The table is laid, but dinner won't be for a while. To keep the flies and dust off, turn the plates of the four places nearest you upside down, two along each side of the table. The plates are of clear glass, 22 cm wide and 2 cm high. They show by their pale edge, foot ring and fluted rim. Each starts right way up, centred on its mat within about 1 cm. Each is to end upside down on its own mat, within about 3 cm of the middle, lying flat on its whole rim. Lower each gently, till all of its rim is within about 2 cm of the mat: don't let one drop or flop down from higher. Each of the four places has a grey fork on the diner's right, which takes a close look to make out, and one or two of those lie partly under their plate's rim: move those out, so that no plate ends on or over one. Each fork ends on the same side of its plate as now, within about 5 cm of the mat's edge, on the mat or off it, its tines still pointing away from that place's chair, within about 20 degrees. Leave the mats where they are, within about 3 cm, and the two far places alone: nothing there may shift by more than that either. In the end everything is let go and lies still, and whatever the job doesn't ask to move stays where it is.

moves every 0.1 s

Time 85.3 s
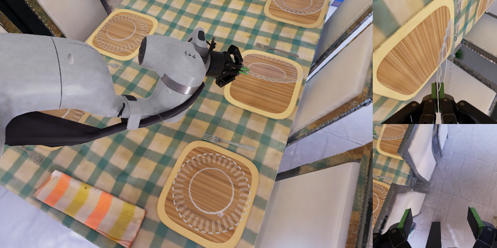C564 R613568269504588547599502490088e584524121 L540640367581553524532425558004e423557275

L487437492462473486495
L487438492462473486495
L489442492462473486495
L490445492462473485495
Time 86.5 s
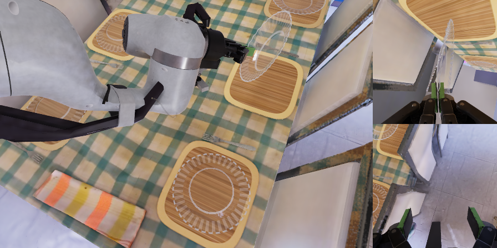C564 R613568269504588547599502490088e584524121 L539617364583548529452533581004e423539267

L504485501464472479495
L507488503464473478495
L510493505465473476495
L512497508465473475495
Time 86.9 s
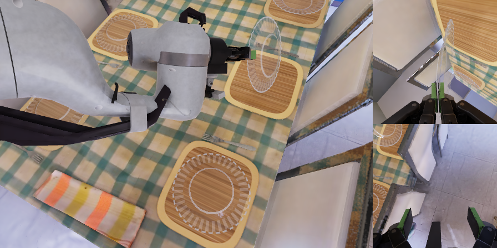C564 R613568269504588547599502490088e584524121 L541619362583545532445564553004e424540267

L512499512466474474495
L511499514467475474495
L510498515469477475495
L509496515471479476495
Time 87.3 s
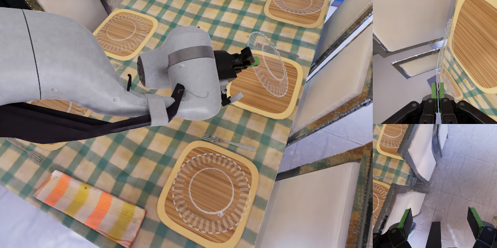C564 R613568269504588547599502490088e584524121 L545627362585538538455589511004e424549272

L507493514476483480495
L506490512481486483495
L504486510487489487495e498507503
L503483509491492490495e498502501
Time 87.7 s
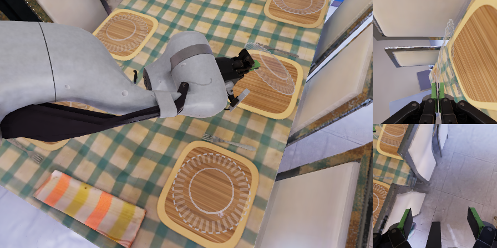C564 R613568269504588547599502490088e584524121 L546631364584535541466594491004e425555274

L503479507495494492495
L503476506497496494495
L503476506498497495495
L503476506499497495495
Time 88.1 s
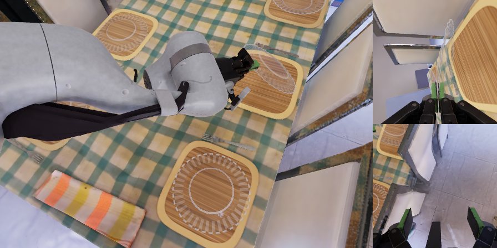C564 R613568269504588547599502490088e584524121 L546632364584534542469594487004e425556274

L503477505499497495495
L503477505500497496495
L503477504500497496495
L503477504500497496495
L503477505500498496495
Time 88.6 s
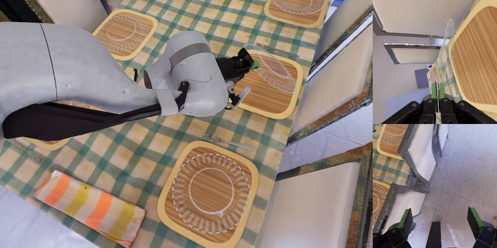C564 R613568269504588547599502490088e584524121 L546632364584534542469594486004e425556274

L503477505500498496495
L503477505500498496495
L503478505500498496495
L503478505500498496495
L503478505500498496495
L503478505500498496495
L503478505500498496495
L503479503500498496495
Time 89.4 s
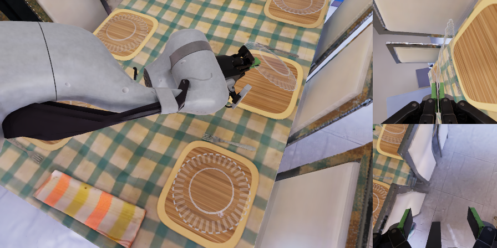C564 R613568269504588547599502490088e584524121 L547629365584533543471595486004e425555274

L502483501500498497495
L500489499
L498494499
L498495498
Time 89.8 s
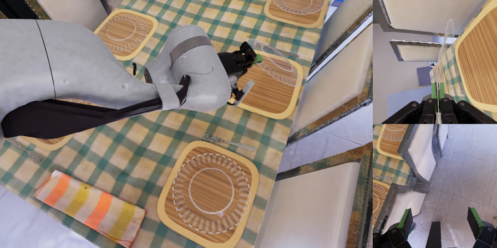C564 R613568269504588547599502490088e584524121 L547627366584531544473595484004e425555274

L498495498
L498498498
L498501498
L498508498
L498515499
L498522499
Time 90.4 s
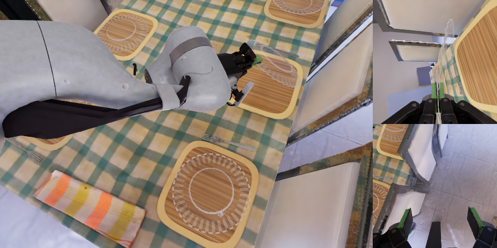C564 R613568269504588547599502490088e584524121 L547629366584531544473595484004e425556274

L498526499
L499524499
L500519500
L500513500501500500514
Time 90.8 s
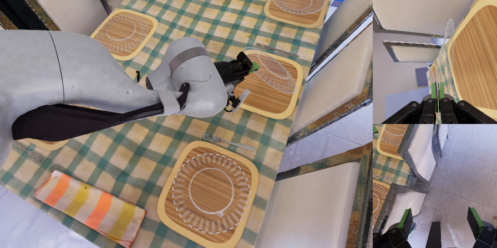C564 R613568269504588547599502490088e584524121 L547636365585531543473595484004e425559275

L499510501
L497511500502500501515
L494518498
L492528496500500504516
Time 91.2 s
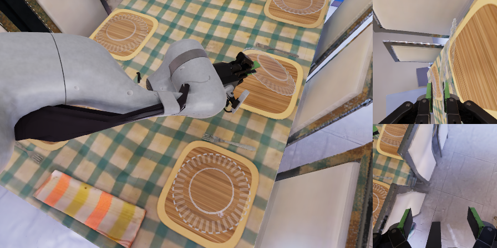C564 R613568269504588547599502490088e584524121 L547637366585530543474595485019e425560275

L491535495499500505515
L492540494497500508521
L493542494497500510509
L495541495496500512507
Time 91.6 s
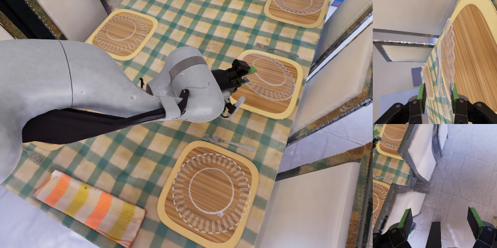C564 R613568269504588547599502490088e584524121 L544645365583535543470594482041e426563275

L497540496495501513500
L498536498495501513500
L498533499495500513500
L496529500495499513500
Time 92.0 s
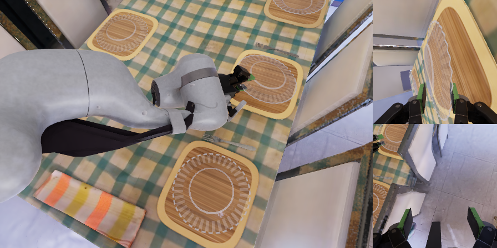C564 R613568269504588547599502490088e584524121 L545653364580546539460589478041e431567274

L495526500496499512500
L493521499497499510500
L491518499498499509500
L490513499499499507500
